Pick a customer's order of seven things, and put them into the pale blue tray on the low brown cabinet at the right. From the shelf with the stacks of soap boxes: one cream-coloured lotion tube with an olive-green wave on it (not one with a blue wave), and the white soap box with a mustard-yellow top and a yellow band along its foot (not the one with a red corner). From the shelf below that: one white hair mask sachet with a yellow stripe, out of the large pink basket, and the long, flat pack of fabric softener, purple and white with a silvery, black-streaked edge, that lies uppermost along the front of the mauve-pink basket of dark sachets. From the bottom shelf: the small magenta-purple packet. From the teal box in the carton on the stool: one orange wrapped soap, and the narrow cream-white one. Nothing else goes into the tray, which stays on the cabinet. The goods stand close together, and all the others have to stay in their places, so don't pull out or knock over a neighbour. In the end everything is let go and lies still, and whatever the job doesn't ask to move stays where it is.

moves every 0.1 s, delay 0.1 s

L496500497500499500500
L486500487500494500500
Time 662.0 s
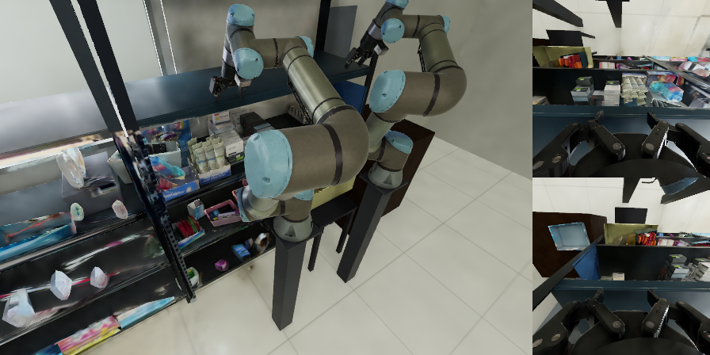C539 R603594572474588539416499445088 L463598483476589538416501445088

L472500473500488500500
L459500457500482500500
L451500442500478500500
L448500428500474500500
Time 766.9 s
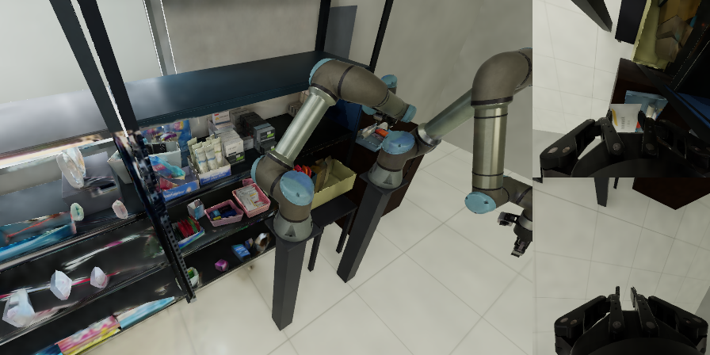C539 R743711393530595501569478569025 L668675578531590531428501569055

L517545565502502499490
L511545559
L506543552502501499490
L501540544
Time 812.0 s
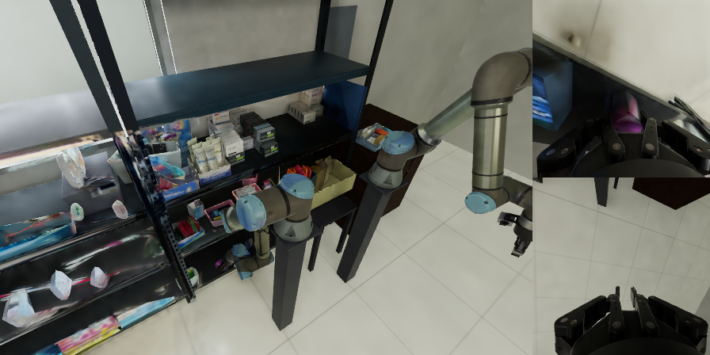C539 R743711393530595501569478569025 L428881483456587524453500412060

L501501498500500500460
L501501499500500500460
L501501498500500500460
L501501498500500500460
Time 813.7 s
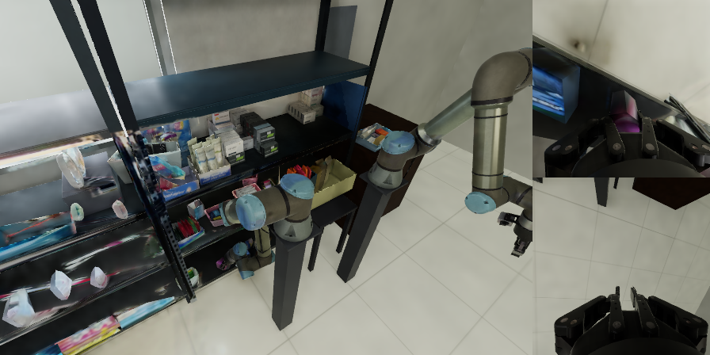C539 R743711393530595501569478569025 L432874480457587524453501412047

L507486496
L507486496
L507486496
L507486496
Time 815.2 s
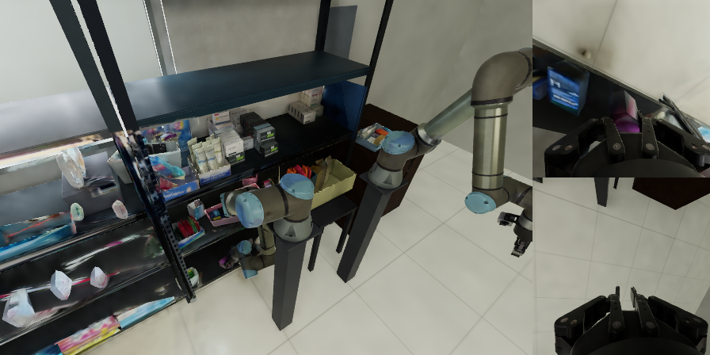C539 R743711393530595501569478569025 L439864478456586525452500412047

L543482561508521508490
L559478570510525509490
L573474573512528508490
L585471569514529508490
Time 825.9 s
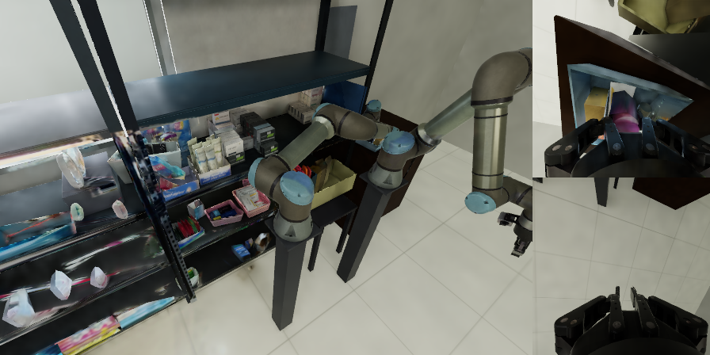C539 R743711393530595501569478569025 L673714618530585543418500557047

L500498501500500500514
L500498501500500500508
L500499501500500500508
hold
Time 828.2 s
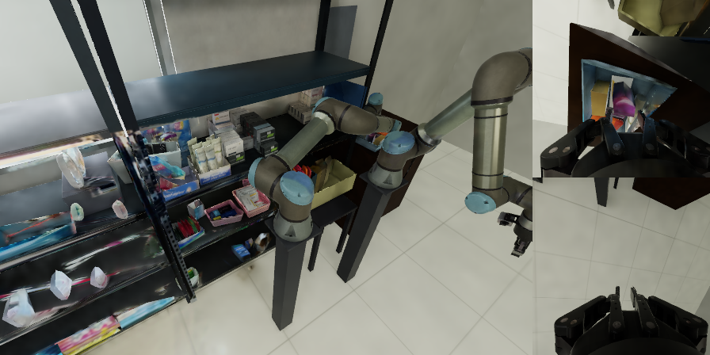C539 R743711393530595501569478569025 L673703618530585543418500557054

L500483499
L500483499
L500482499
L500487499
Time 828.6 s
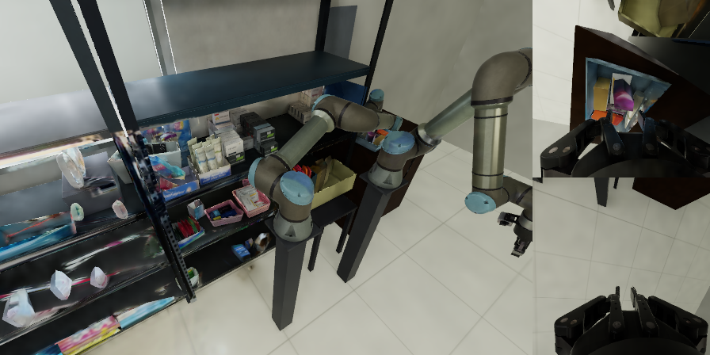C539 R743711393530595501569478569025 L672698617530585543418500557054

L500493499
L500497499
L501497500
L501497500
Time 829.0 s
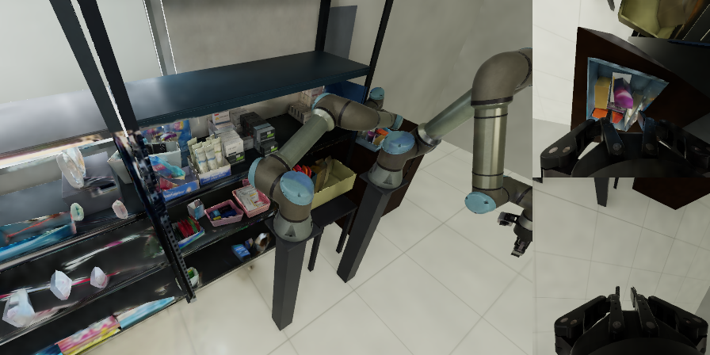C539 R743711393530595501569478569025 L672696617530585543418500557054

L501497500
hold
L501498500
hold
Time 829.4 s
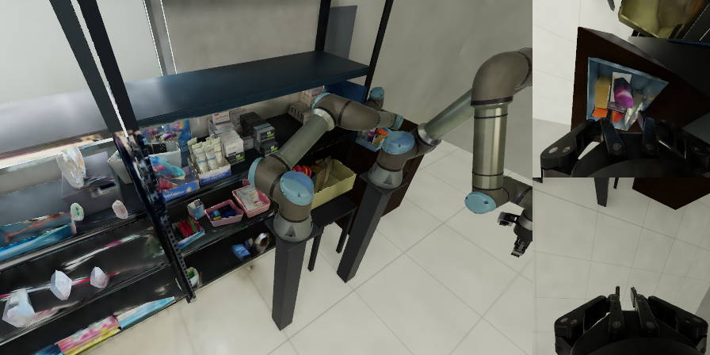C539 R743711393530595501569478569025 L672696617530585543418500557054

hold
hold
hold
hold
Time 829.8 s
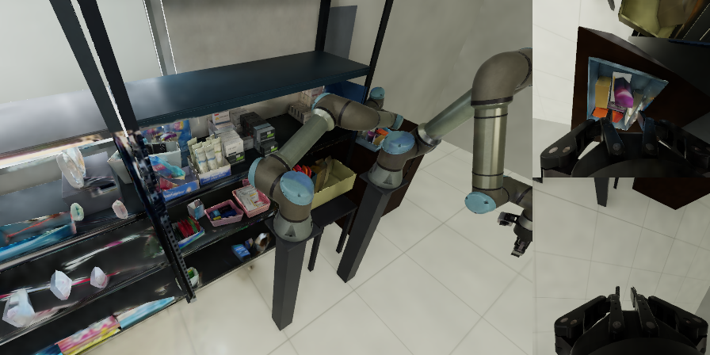C539 R743711393530595501569478569025 L672696617530585543418500557054

hold
hold
hold
hold
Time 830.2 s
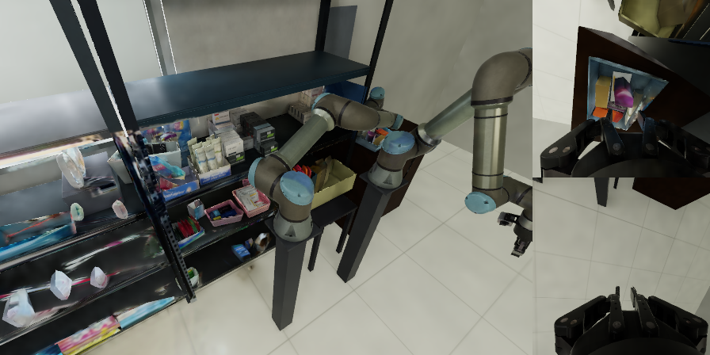C539 R743711393530595501569478569025 L672696617530585543418500557054

hold
hold
hold
hold
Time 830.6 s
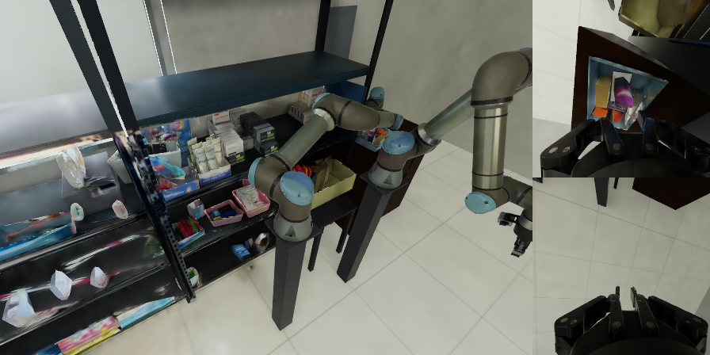C539 R743711393530595501569478569025 L672696617530585543418500557054

done
